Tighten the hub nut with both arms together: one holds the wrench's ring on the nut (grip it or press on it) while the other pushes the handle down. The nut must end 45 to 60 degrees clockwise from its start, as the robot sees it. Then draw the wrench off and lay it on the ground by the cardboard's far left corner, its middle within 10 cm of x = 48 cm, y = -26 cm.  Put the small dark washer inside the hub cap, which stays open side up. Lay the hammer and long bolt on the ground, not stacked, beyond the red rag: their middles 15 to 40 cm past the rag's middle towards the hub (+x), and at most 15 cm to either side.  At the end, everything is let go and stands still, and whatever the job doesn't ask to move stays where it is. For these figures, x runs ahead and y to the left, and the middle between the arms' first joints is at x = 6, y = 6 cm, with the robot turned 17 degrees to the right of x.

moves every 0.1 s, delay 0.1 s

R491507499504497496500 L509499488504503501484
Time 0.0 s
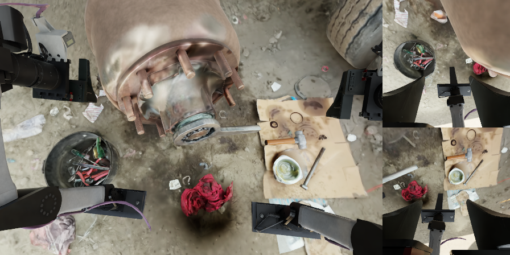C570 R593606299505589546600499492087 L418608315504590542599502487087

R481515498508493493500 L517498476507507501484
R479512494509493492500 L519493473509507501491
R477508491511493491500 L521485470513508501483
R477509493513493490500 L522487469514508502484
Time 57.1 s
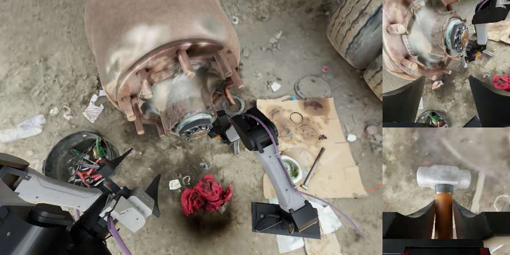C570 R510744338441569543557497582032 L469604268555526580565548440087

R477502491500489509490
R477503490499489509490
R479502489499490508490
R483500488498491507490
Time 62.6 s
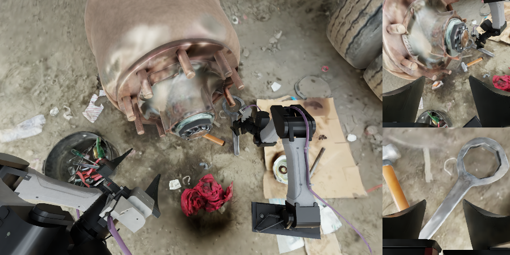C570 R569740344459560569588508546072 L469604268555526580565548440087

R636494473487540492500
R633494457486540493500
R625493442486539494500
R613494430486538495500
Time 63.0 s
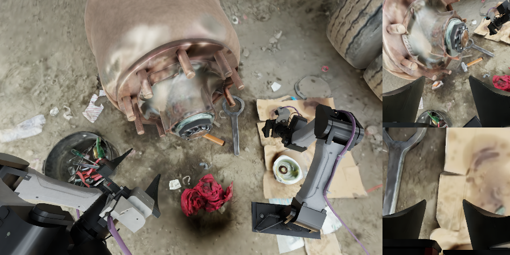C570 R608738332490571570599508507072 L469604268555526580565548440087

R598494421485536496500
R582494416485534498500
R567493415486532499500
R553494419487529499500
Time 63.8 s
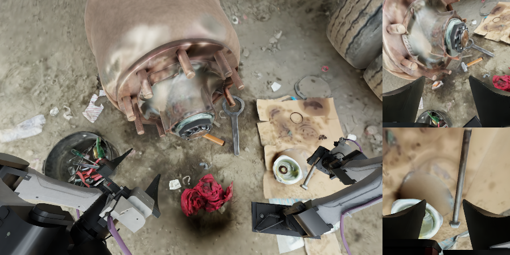C570 R649734283526586543582503443072 L469604268555526580565548440087

R504499483495505499500
R499500491496502500500
R498500494497501500500
R498500495
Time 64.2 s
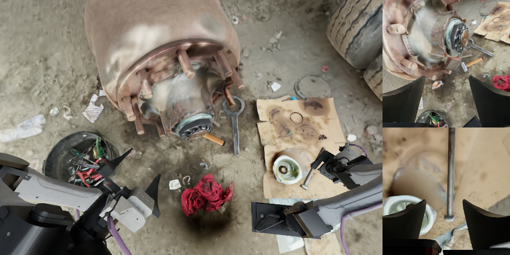C570 R650733280528587541580502441072 L469604268555526580565548440087

R499500495
R499500495
R500500496
R499500497
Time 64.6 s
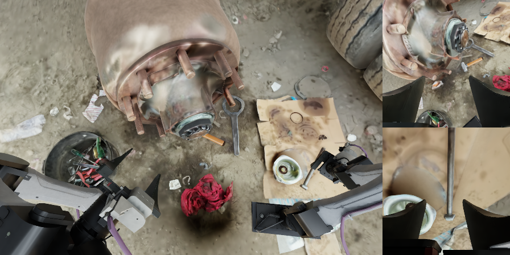C570 R650733279528587540580501440072 L469604268555526580565548440087

R499500498
hold
hold
hold
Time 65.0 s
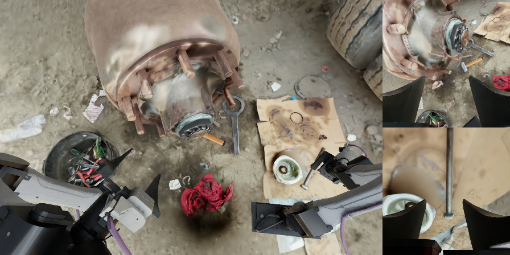C570 R650733279528588539580501440071 L469604268555526580565548440087

hold
R502513500500500500492
R505525500500500500492
R507536500500501500486
R505545498499501502491
R501536497499501502495
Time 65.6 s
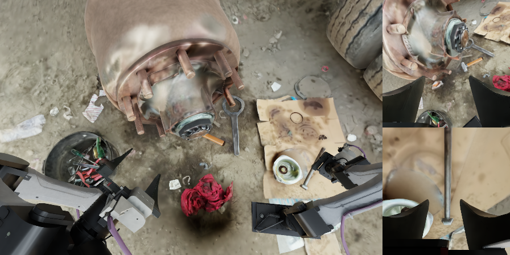C570 R652740279529587539580500440056 L469604268555526580565548440087

R503531499500501501494
R505529500500500500494
R505529500
R501528499
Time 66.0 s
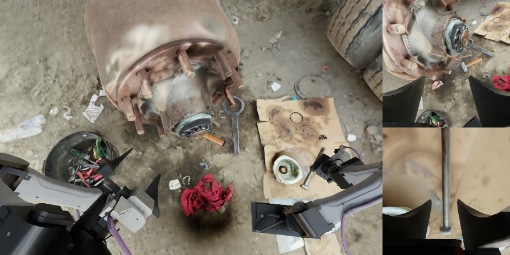C570 R653746280530587539580500440050 L469604268555526580565548440087

R501525500
R501523501
R500519500
R499519500
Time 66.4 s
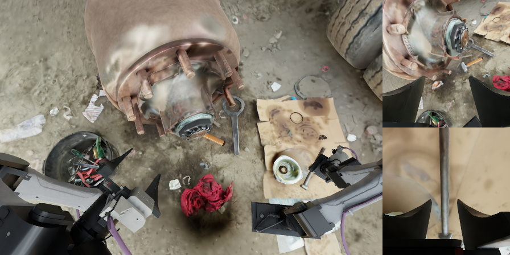C570 R654750280529587539580500440050 L469604268555526580565548440087

R499520500
R498522501
R497522500
R497519500
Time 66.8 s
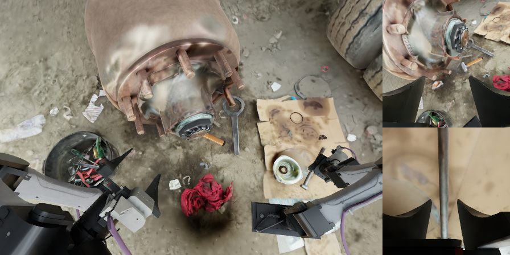C570 R655752280530587539580500440050 L469604268555526580565548440087

R497516500
R497514500
R496514499
R496514498
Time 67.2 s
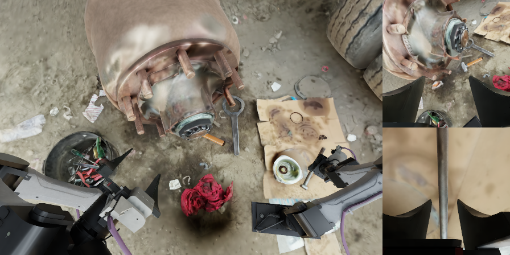C570 R656753281530587539580500440050 L469604268555526580565548440087

R495514498
R495511498
R497506499
R501503501
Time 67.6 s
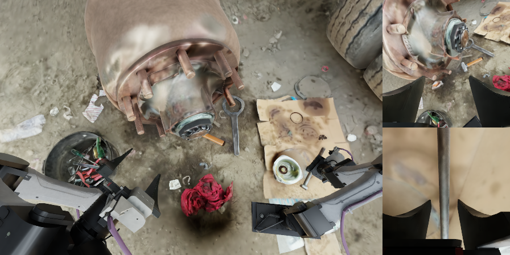C570 R654756280529588538580500440050 L469604268555526580565548440087

R501502501
R501502501
R501502501
R501502501
R501502501
R501502501
R500502501
R501502501
R501502500
R501502500500501500460
R500502501500501500460
R498503500501500501465
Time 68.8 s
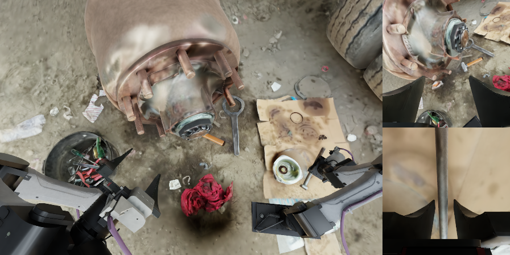C570 R655756281529587539580500439016 L469604268555526580565548440087

R497502498500500501484
R497502498499500501484
R497502498499500501484
R498487499
R499473500
R499451501
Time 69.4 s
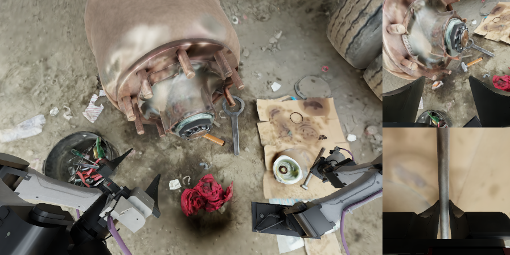C570 R654756280529588539580501439016 L469604268555526580565548440087

R503429503
R514436510503500495490
R527449518507500490490
R526464518507500491490
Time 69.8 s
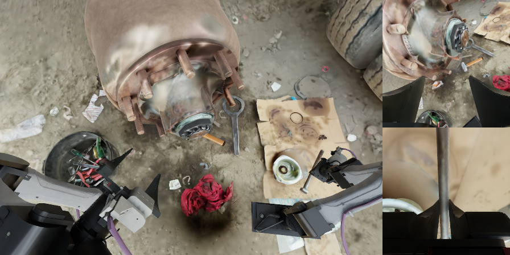C570 R651745278525590535579502439016 L469604268555526580565548440087

R515473512505500495490
R512475511504500496490
R512475511504500496490
R514476512504500495490
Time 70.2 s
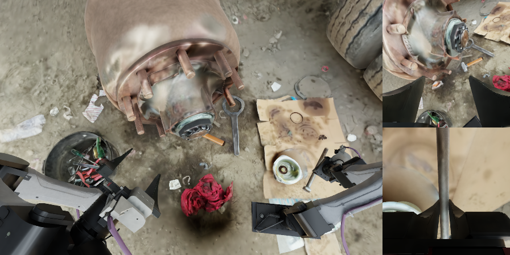C570 R651743277525590535579502438016 L469604268555526580565548440087

R515479512504499495490
R512484510503499496490
R505492506502499498490
R500498503
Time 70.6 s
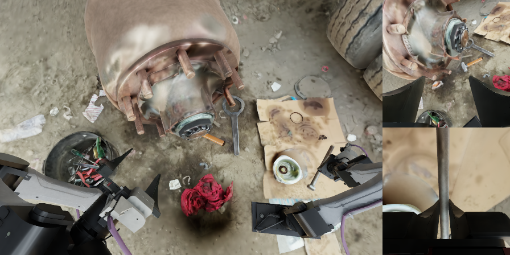C570 R655738280530588537579500438016 L469604268555526580565548440087

R498501502
R498501502
R498501502
R498501501
R499501501
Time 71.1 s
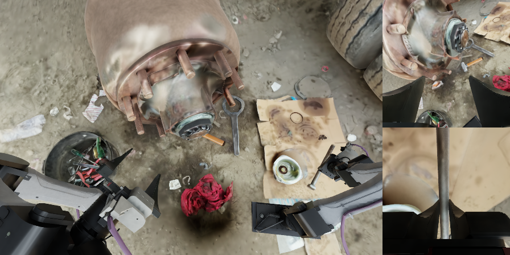C570 R655738280529588538579500439016 L469604268555526580565548440087

hold
hold
R485498502500495500490
R470495504500489500490
R459492505500485501490
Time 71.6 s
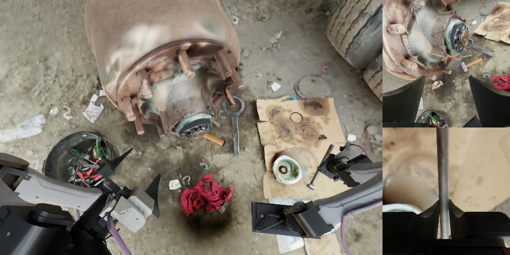C570 R651738280528588539581501441016 L469604268555526580565548440087

R459490508500482500490
R463488509501482498490
R465488509501482497490
R463490508501482498490
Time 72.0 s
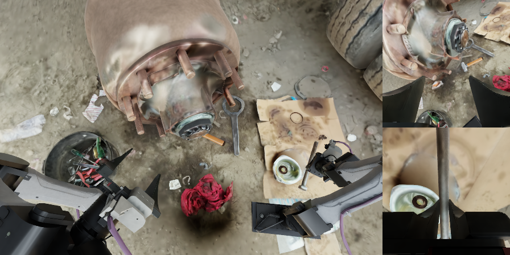C570 R636735283519588543590502456016 L469604268555526580565548440087

R460493506500482499490
R460494506500482499490
R459496505500482499490
R459497506501482499490
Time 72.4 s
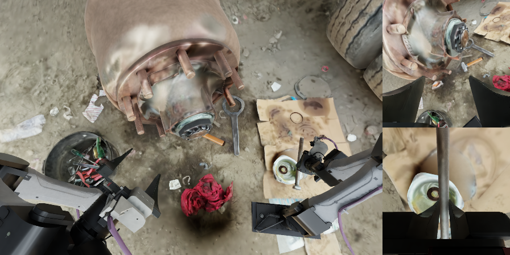C570 R622733285511588546596501474016 L469604268555526580565548440087

R459498505501483499490
R457500504500483500490
R456502503499483500490
R457504502499483501490
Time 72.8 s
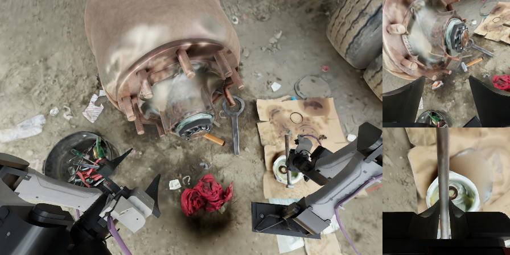C570 R608732288503587549600500493016 L469604268555526580565548440087

R456507500498484501490
R455510497498484501490
R453513494496485501490
R453518488494486502490
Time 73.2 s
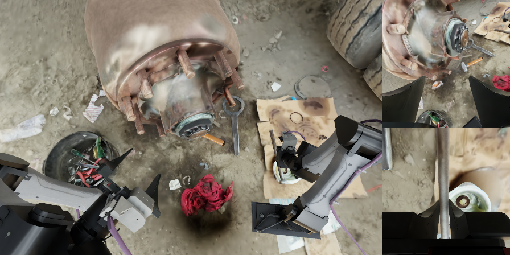C570 R595731294494585553599498514016 L469604268555526580565548440087

R453519486493487502490
R457519486493488501490
R459519487494488500490
R460519489494488500490
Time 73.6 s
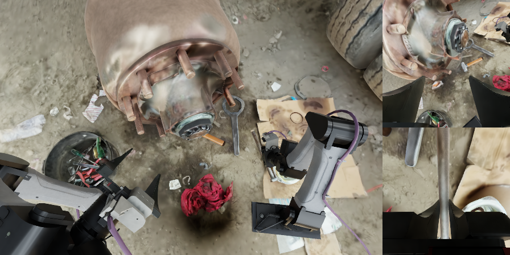C570 R579733294483585549594500533016 L469604268555526580565548440087

R463520491495489499490
R463519495496489499490
R464519496496489498490
R465519497496489498490
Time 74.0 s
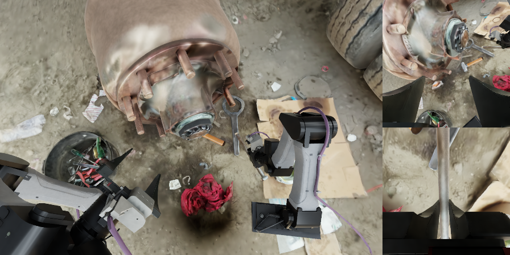C570 R564736295474586545587500549016 L469604268555526580565548440087

R466520496496489498490
R466520494496489497490
R467520494496488497490
R467520495496488497490
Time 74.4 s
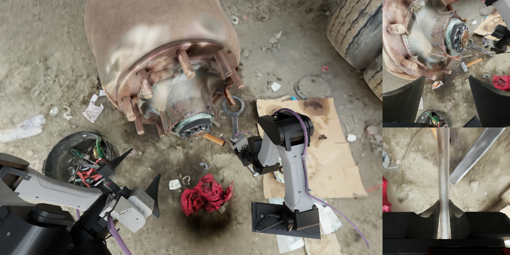C570 R549739297467586539577501564016 L469604268555526580565548440087

R467521497497488497490
R467521498498488497490
R467521498498488497490
R467521498498487497490
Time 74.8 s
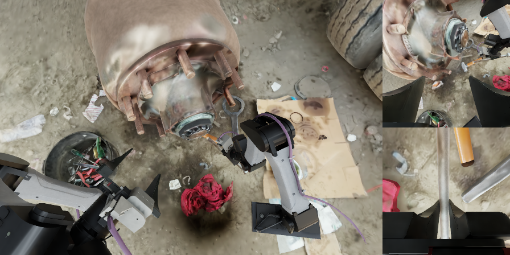C570 R535742298461586533565501576016 L469604268555526580565548440087

R468521499498487497490
R468525500498486497490
R468529500499486497490
R480526498499489497490
